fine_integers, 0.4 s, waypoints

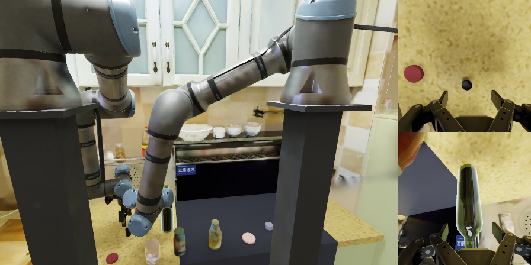R 517 94 197, 72 -37 -58, 45 89 -1, 88. L 548 296 88, 0 0 -100, 99 -14 0, 87. Camera -435 53 815, 96 -16 -23, -16 -99 0
51747,9370,19723,5070,21452,-2697,8759,54828,29607,8760,-23742,-20540,26,8720

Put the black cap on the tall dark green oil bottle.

51741,9343,19708,5064,21449,-2698,8760,54372,29680,2110,-23755,-20531,30,8722
